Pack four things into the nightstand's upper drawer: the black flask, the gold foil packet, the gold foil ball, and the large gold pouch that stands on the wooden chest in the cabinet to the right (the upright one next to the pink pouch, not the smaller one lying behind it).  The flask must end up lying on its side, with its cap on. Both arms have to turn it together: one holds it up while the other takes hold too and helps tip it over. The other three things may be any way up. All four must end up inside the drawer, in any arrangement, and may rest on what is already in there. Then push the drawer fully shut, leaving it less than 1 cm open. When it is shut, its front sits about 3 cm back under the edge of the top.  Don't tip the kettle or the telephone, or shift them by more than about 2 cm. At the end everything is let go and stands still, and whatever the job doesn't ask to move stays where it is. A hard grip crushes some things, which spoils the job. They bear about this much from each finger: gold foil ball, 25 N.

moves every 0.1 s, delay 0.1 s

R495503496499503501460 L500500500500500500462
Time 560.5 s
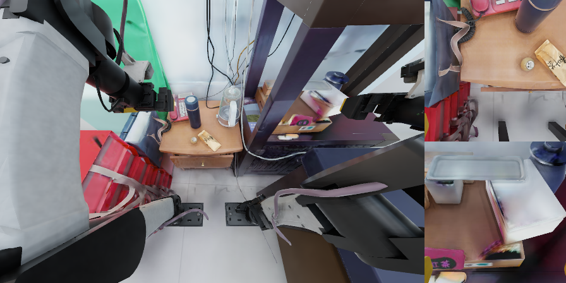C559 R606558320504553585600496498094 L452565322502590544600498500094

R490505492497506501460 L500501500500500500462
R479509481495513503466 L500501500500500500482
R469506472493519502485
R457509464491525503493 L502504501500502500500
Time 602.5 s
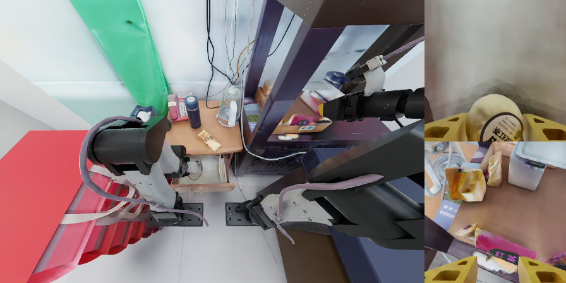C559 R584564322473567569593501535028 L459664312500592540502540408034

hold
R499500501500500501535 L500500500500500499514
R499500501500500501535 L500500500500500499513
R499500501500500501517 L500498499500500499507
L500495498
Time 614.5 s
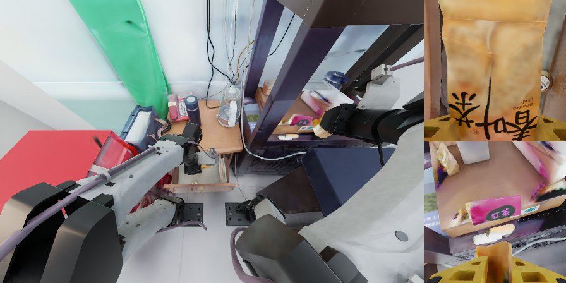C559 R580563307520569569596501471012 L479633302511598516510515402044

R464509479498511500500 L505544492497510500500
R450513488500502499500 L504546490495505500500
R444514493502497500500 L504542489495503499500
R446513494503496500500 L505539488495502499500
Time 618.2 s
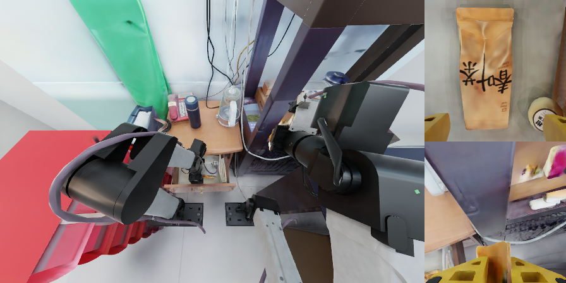C559 R547573302516570570597501477012 L481655298511599509499509400063

R449557509491482499500 L495442511507499496500
R448559509491482498500 L495441519508498493500
R449561508491484498500 L496441538512493488500
R450565508490485497500 L497442549514490483500
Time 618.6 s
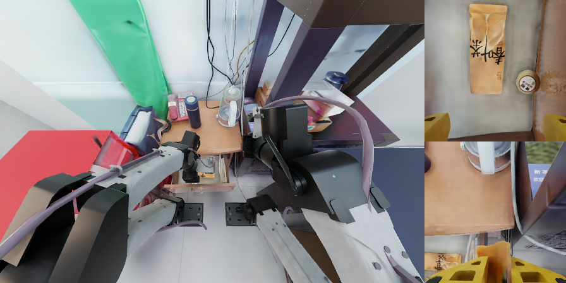C559 R527587307495573569600501505012 L478637298514598510503510401063

R454568503492491497500 L497445559516487477500
R457569498494496496500 L498446565517484472500
R463570493497503496500 L499448569518483469500
R468570493499508496500 L499450568516482467500
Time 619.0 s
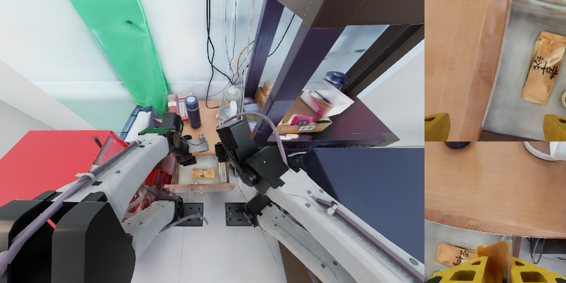C559 R506605310483575564597503522012 L476622316532590531525523406063

R474569492501511496500 L498456559514480466500
R477567493502512496500 L496459553513479465500
R484562493503511495500 L493467541512479463500
R490557495504510495500 L490476531510479462500
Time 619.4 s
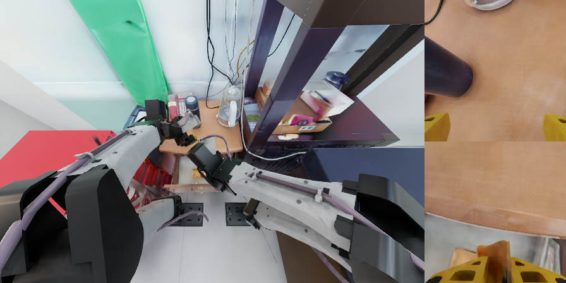C559 R490626309484574565598503520012 L474609338547566558552532421063

R498551496505508495500 L489490518505479461500
R504546497506507494500 L488498513502480460500
R507543497506505493500 L488501511500481463500
R508541498507504493500 L487505510497483465500
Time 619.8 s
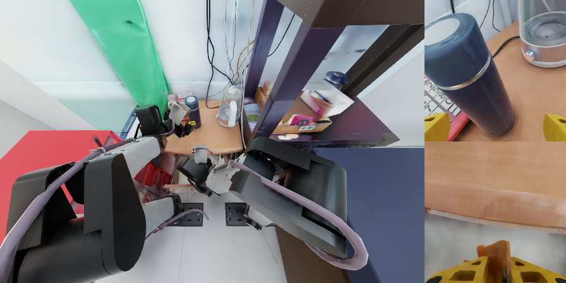C559 R481641310486569571599505515012 L470601348551533579576525440063

R510536501505503493500 L488507507495486472500
R511531504504503492500 L487508506494488478500
R510522510503502492500 L488507505494491486500
R507515516502502493500 L489506504495493492500
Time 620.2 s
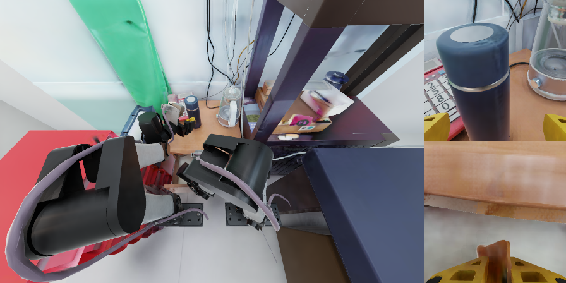C559 R479651312487566574599504514012 L469600350549519585586504449063

R506509517502501494500 L490505503497494496500
R508509515501501494500 L490504503499495499500
R510510509500500494500 L490504503499495500500
R510510505500499494500 L490504503499495500500
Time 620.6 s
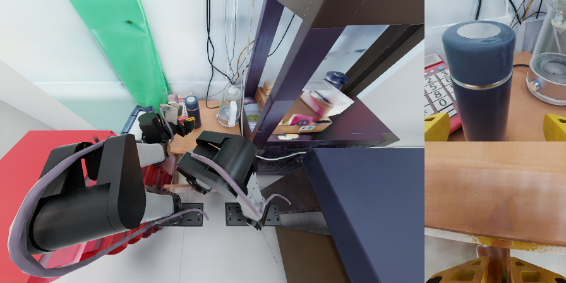C559 R478654317489564576599503512011 L469601350548519585587499451063

R510507502500499495500 L492503502499496500500
R510507500499499495500 L495502502
R510506499499500495500 L497501501
R510506499499500495500
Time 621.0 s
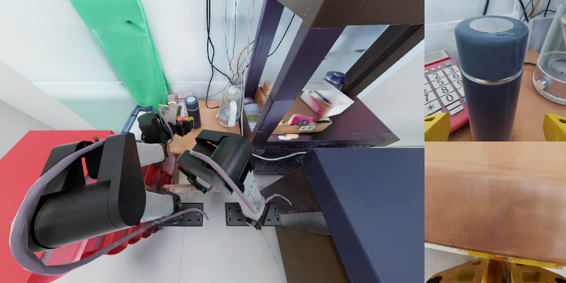C559 R478654318489564576599503513011 L467602351545520587589498454063

R509505499499500495500
R510505499499500495500
R509505498499501495500
R507504498499501496500
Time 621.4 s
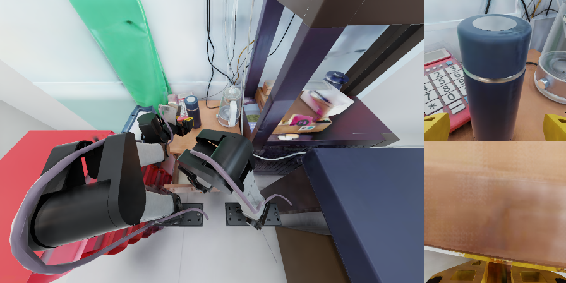C559 R479655319489565576599501513011 L467602351545520587589498454063

R505503498
R503500500
R503500500
R502500500
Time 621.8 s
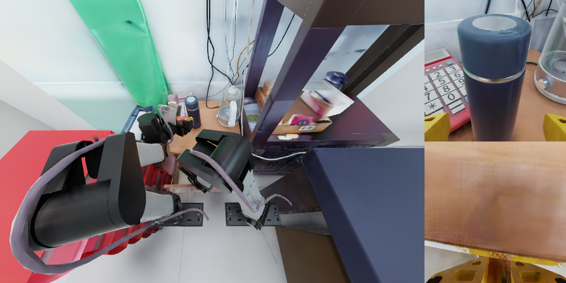C559 R480656318491566575599499513011 L467602351545520587589498454063

hold
hold
hold
hold
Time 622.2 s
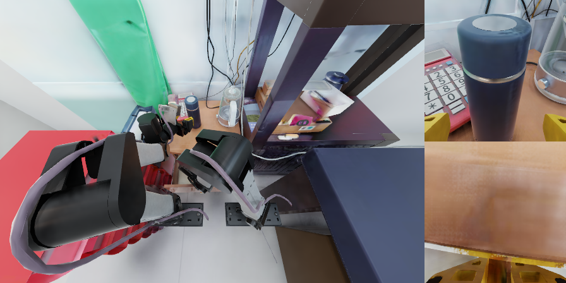C559 R480656318492565575599498512011 L467602351545520587589498454063

hold
R500500499500499500520 L502500503501500500531
R500500499500500500520 L503501507500500500531
R501499498500500500511 L505504514499500500515
R500499498 L506503522
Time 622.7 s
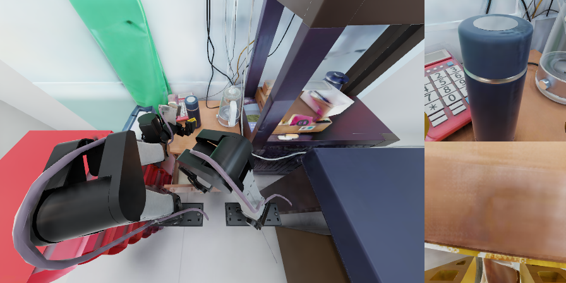C559 R481656318492565575599498512030 L466603351545520587589498455093

R500494494 L510499529
R500489490 L512496533
R501479486501499502500 L513497533
R497468485502499505500 L513497532
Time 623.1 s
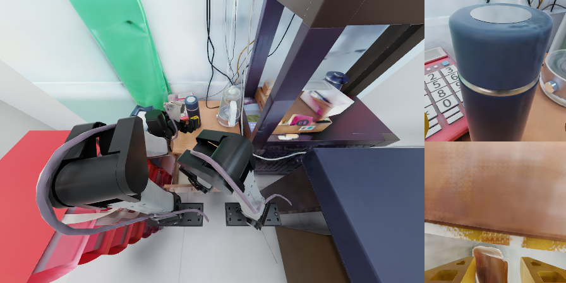C559 R483656316495567574599493512030 L469606359545522586589498454093

R505460485502496506500 L512497527
R513458485502494506500 L510496524
R524454486500490505500 L507495518
R530453488499486503500 L506493515
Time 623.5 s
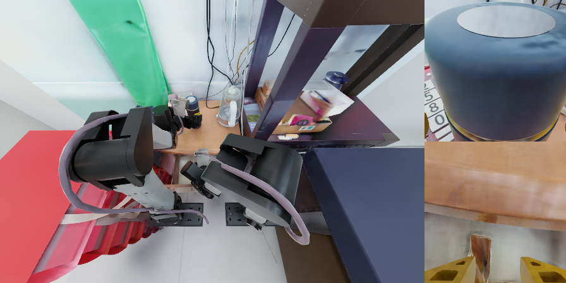C559 R488645311492566574599495515030 L472607365545522587589498454093

R532448493499482503500 L505492511
R528445495500479503500 L505492509
R515441499502476504500 L504493507
R503439502504475505500 L504494507
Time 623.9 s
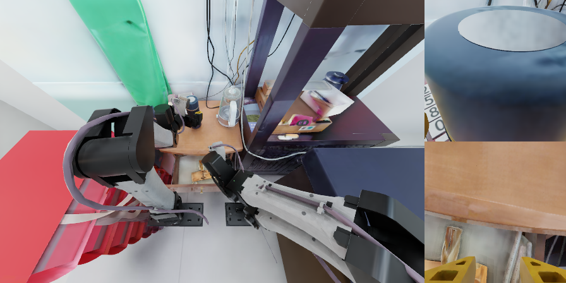C559 R504628309485568571597496524030 L473607367544522587589498455093

R490445505505476505500 L503495505
R483449506506479506500 L502498503
R483467502505484505500
R486479500504489504500
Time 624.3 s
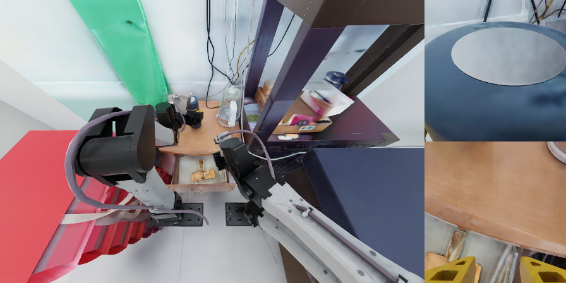C559 R506615310473566570592498538030 L474606369545520587589499455093

R489485499503493504500
R491486501503495504500
R492486501502496504500
R493486501503496504500
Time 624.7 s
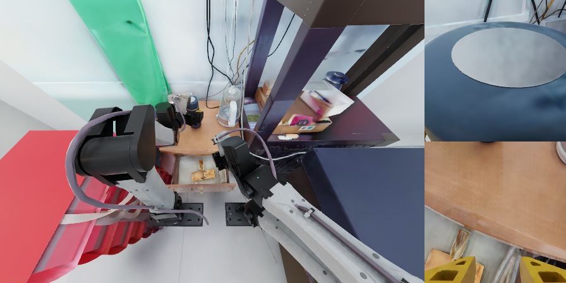C559 R505614310469566568590498543030 L474606369545520587589499455093

R494487502503497503500
R496491501502498502500
R498495501
R499498501
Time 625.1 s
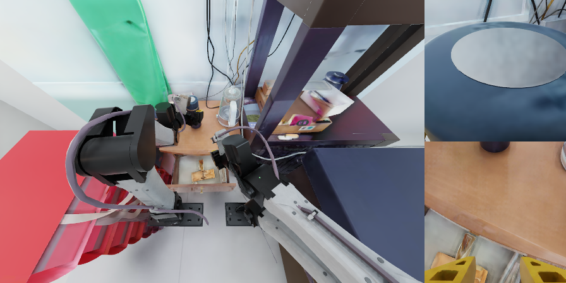C559 R503611310466564568589499546030 L474606369545520587589499455093

hold
hold
R500499501500501500540 L500499500500500500460
R500499501500501500540 L500499500500500500460
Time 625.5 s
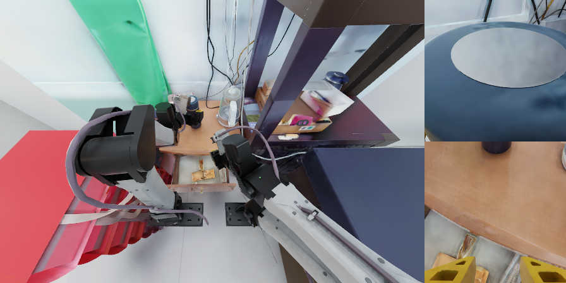C559 R503611310465564568589499546041 L474606369545520587589499455083

R500500501500501500540 L500499499500500500460
R500500500500500500525 L499499499500500500460
R498497502501499501513 L499499499500500500460
R495494505503497502500 L499499499500500500460
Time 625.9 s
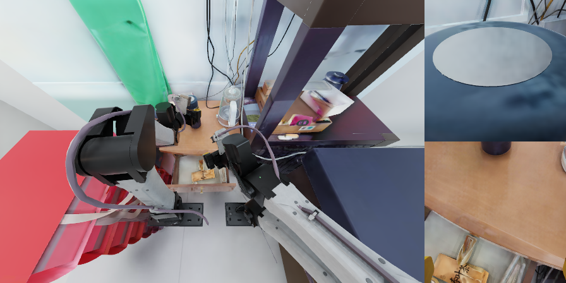C559 R503610310465564569589499546093 L474606369545520587589499454065

R489484511506493505500
R485478515509489506500
R479473520511485508500 L499496500
R474471522512482509500 L499493499
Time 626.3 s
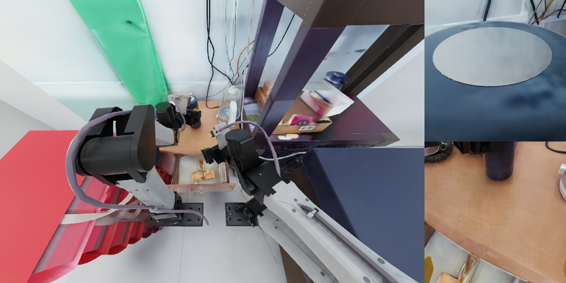C559 R500603316458553573587501550093 L474606369545520587589498454065

R473471522513480511500 L501485499
R473471522513479512500 L502477498
R475473520513479514500 L503463496
R476474520512479515500 L504449496505500500490
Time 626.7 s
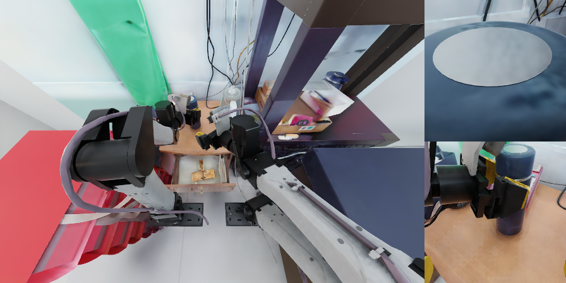C559 R493591327441532574578501562093 L474606368544525586589496455065

R477474519512479516500 L505432496508501501490
R477476519511479517500 L505417497511502501490
R477479520508480517500 L500409498512505500490
R478482521505480516500 L495408499512507500490
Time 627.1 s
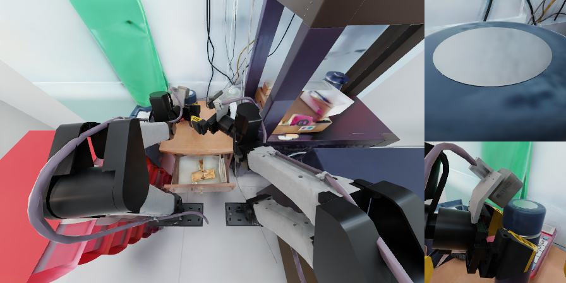C559 R487578337425502566566497575093 L474594366544529585590493456065

R478484524502482515500 L489409500511513499490
R478486527501483515500 L482409500511516499490
R478489531498485513500 L480407500512520500490
R478493534496486512500 L483409499511524500490
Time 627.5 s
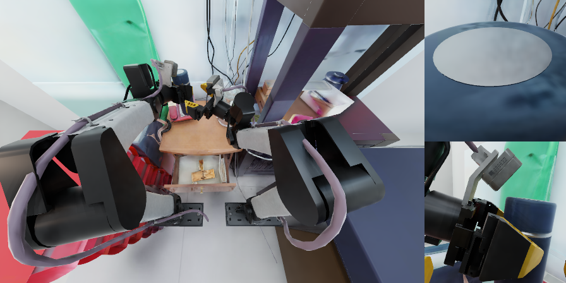C559 R480567347416480550552495585093 L468571368550527582586490451065

R479495531495488510500 L486421499510526500490
R480497527495489509500 L487430499509526500490
R485501520494492506500 L492444497510522500490
R487504514494493504500 L497453495512518501490
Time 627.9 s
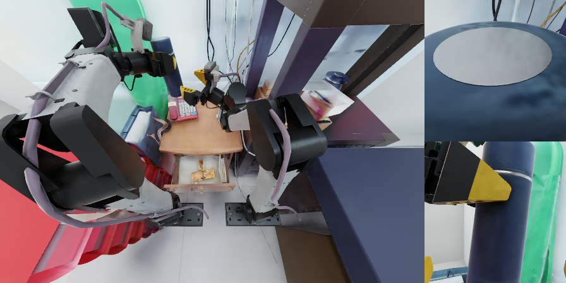C559 R475562359414469541544497590093 L459549371564525572576487437065

R489506506494495502500 L503468492511514501490
R491509502494496501500 L505479493509510501490
R492511500495497501500 L504486493507508500490
R492511500495498501500 L502490494505506500490
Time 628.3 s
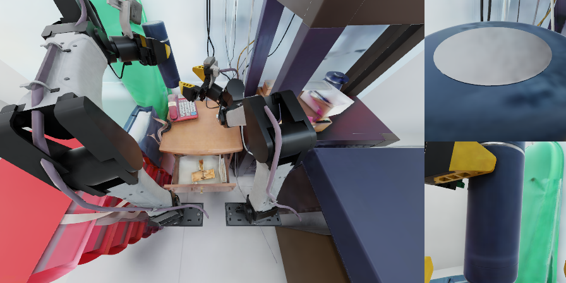C559 R474560361414467538541499591093 L458542371571521567570491429065

R492512500495498500500 L502490495505505500490
R493511500495498500500 L501489495505504500490
R495510501496499500500 L502490496504504500490
R498508501497500500500 L501492497503503500490
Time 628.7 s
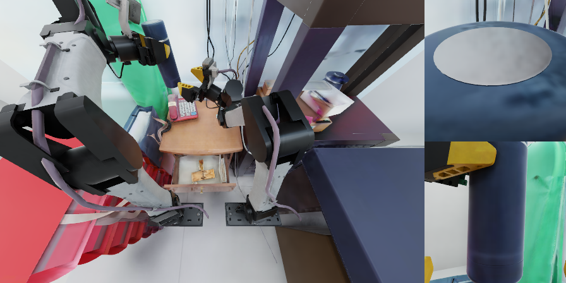C559 R473562361413468537539501592093 L459541370573520566568492427065

R499505501 L501496498
R500503501
R500503501 L500503501
R500503501 L499503501
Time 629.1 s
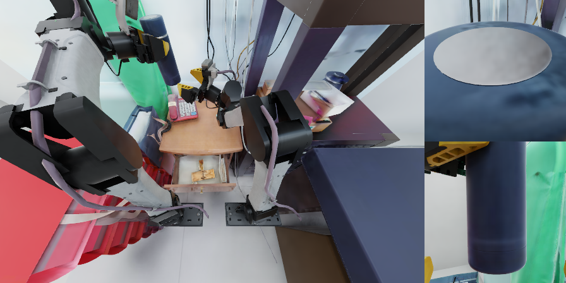C559 R472563361413468537539502592093 L459538369574518564566495425065

R500503501 L499503501
R501502500 L499503501
R501502500 L499502501
R501502500
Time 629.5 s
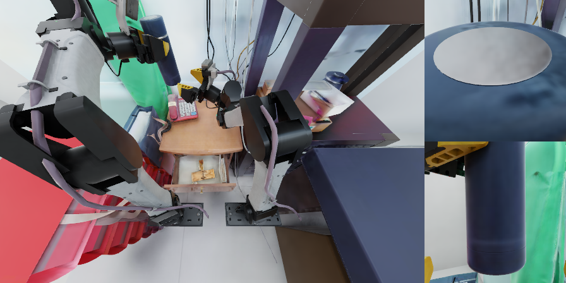C559 R472563361413468538539502592093 L459539369574518564566494425065

R500502500
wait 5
R497499500
R494497501
R487494504
